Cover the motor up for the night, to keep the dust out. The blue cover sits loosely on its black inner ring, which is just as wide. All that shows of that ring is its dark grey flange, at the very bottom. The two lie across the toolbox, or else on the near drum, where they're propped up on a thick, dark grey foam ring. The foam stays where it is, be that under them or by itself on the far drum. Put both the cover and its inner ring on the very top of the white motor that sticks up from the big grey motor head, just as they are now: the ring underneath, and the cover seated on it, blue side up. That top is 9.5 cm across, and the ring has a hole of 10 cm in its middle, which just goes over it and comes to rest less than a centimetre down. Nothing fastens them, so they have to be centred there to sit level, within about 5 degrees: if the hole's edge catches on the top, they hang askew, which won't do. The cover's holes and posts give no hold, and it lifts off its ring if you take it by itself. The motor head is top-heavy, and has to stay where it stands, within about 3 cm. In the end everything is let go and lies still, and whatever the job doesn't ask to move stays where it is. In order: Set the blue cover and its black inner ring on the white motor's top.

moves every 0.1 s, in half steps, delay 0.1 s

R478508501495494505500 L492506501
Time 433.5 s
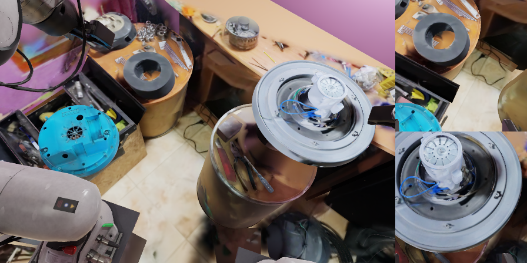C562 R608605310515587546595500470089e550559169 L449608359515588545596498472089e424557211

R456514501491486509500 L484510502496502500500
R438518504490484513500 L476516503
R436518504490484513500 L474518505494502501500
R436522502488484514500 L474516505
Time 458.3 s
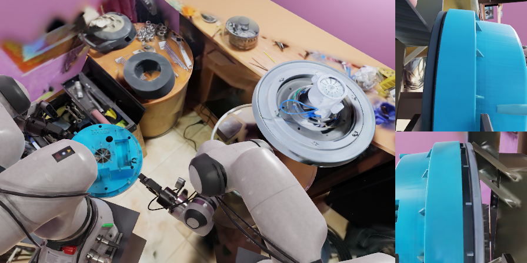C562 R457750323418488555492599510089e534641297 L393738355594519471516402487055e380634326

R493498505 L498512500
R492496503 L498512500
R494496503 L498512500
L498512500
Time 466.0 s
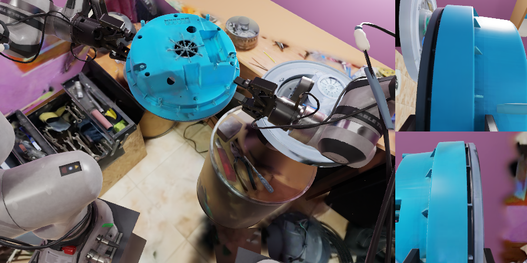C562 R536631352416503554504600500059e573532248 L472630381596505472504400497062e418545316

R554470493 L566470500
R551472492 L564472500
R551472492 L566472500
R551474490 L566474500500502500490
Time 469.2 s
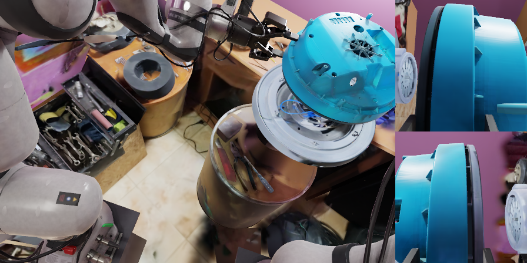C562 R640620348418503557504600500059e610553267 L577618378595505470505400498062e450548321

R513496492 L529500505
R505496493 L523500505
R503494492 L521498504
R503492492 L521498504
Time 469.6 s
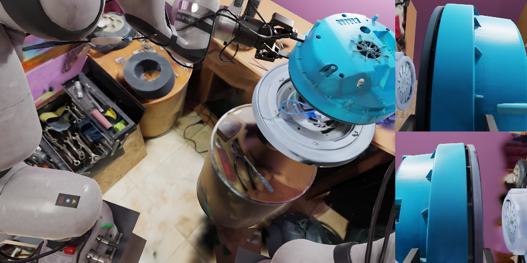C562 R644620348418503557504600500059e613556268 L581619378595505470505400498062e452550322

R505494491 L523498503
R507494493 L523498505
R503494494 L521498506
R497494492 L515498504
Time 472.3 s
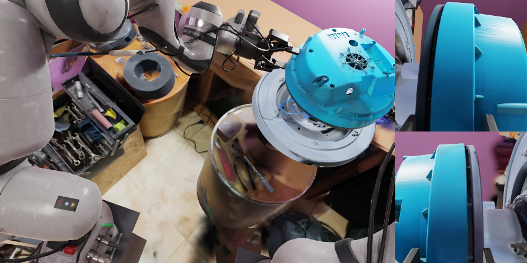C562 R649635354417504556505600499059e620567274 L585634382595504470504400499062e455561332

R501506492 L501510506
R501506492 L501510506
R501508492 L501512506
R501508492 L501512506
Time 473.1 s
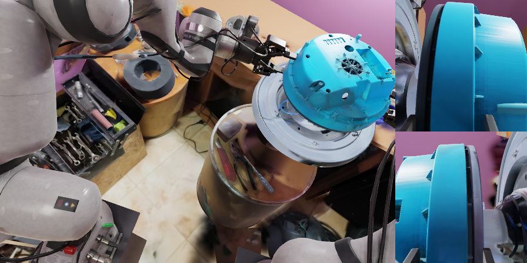C562 R649640354417504556505600500059e621570275 L585639382595504470504400499062e456564334

R499494492 L499498506
R499494492 L499498506
R499494492 L499498506
R499494492 L499498506
R499494492 L499498506
R499496494 L500500504
R502498496 L500502504
R502498496 L498502504
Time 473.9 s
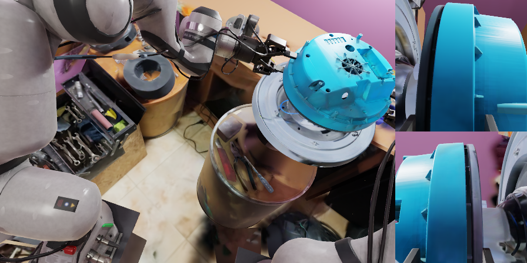C562 R649639353417503556503600499058e621570275 L585639382595504469504400498062e456564334

L498502504
L498502504
L498502504
L498502504
R500504498 L498510504
R502512498 L498516504
R502516500 L500520504
R502516500 L500518502
R502508502 L500510502
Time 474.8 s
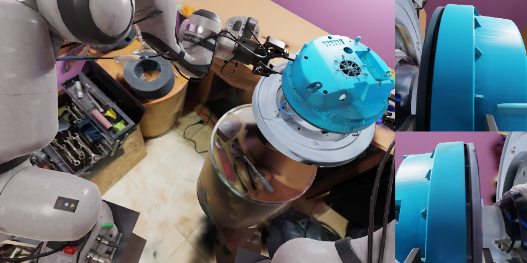C562 R649641353417503556503600499058e621571275 L585641383595504470503400498062e456565335

R502508502 L500510502
R502510502 L500514502
R502512502 L500516502
R502510502 L500514502
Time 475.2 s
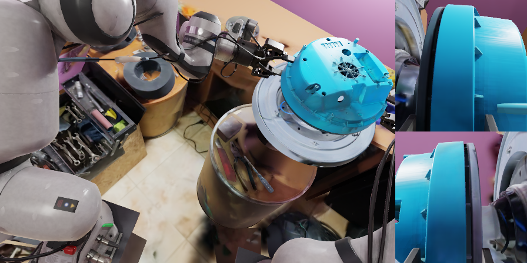C562 R649643353417503556503600499057e622572275 L585643383595504470503400498062e456566336

R504506502 L500508500
R504502500 L500506500
R504502500 L500506498
R504502500 L500504498
R504502500 L500504498
R504502500 L500504498
R504502500 L500504498
L500504498
L500504498
L500504498
L500504498
L500504498
L500504500
R504502500500500500525 L498502500498500500520
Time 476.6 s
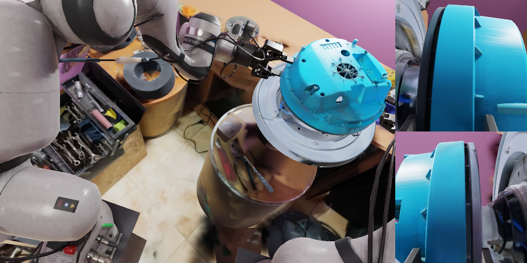C562 R649644353417503556503600499057e622573276 L585644383595504470503400498062e457567336

R506502497500500500525 L496500500498500500520
R506502497500500498525 L496498500500500500520
R502504498498500500518 L498486500500502496512
R511508491498498500508 L477484507
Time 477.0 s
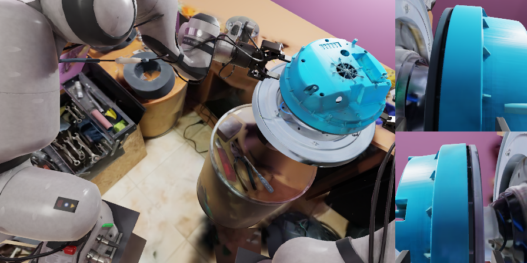C562 R651643352417503556503600500078e623573275 L585646383595506470505400497081e456567336

R528508480 L459486513
R526506481 L465486508
R518506486 L474484503
R511506493 L482486502
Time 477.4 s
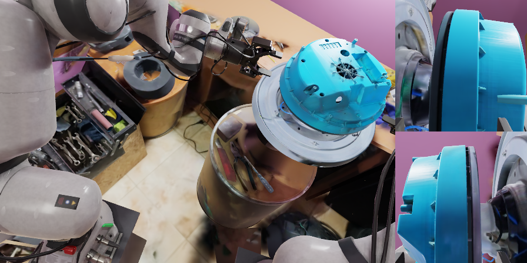C562 R656643348417502556502600500082e626576273 L578646386595506470505400498082e453566336

R517506490 L475486507
R517506488 L476486505
R509508493 L484488502
R506508497 L488486501
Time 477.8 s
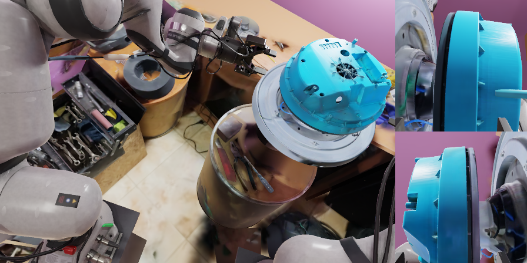C562 R660643345417502556503600499082e628578272 L573645387595506470505400498082e451565336

R505506495 L488484501
R507506493 L486486502
R505506495 L488486501
R502508500 L492486501
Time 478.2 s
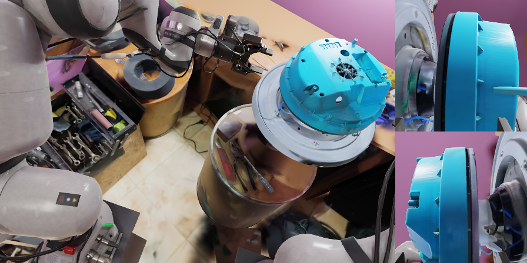C562 R663643344417503556503600499082e630579271 L570645388595506470505400497082e450564336

R496508502 L498486498
R494508503 L500488498
R494506503 L502488498
R494506503 L502486498
R495506505 L502486498
R495506505 L502486498
R495506505 L502488498
R495508505 L502488498
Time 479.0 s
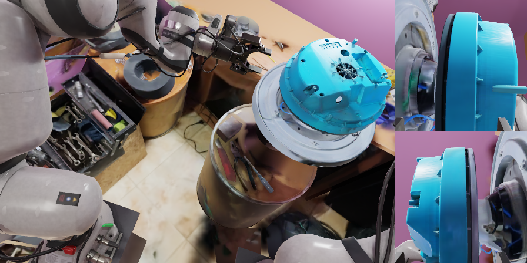C562 R663643343417503556503600499082e630580271 L570645388595506470505400498082e450564336

R495508505 L500490502
R496506502 L500492502
R498504502 L502492500
R498504502 L502492500
R498504502 L502492500
R496504502 L502492500
R496504502 L502492500
R496504502 L500494502
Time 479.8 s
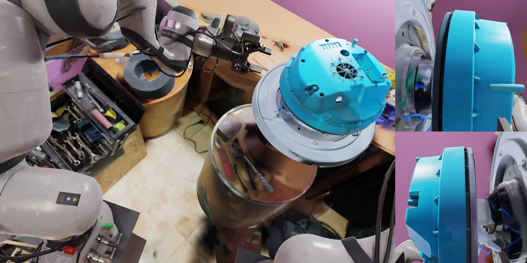C562 R663643343417503556503600499082e630580271 L570644388595505469504400498082e450564336

R498504502 L500496502
R498504502
R498504502
R498504502
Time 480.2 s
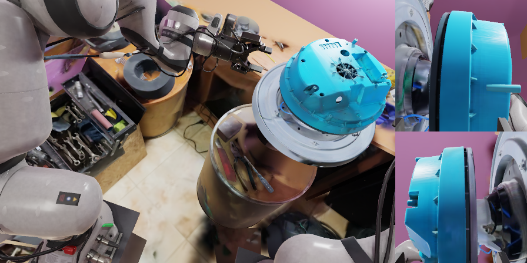C562 R663643344417503556503600499082e630580271 L570644388595504469504400498082e450564336

R498504502
hold
hold
hold
hold
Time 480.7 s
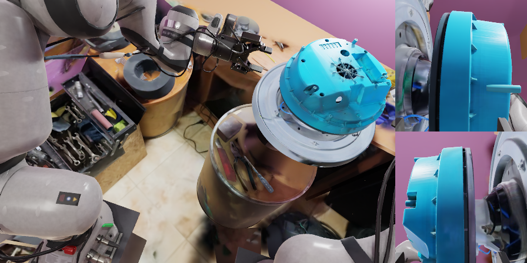C562 R663644344417503555503600499082e630580271 L570644388595504469504400498082e450564336

hold
hold
hold
hold
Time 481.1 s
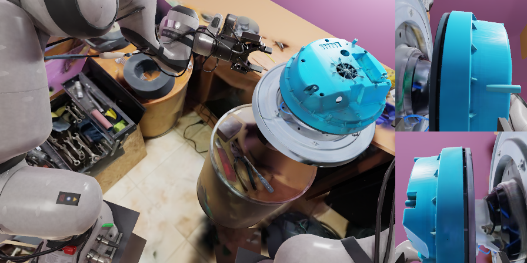C562 R663644344417503555503600499082e630580271 L570644388595504469504400498082e450564336

hold
hold
hold
hold
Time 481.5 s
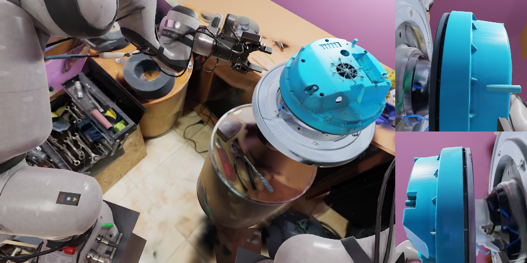C562 R663644344417503556503600499082e630580271 L570644388595504469504400498082e450564336

done
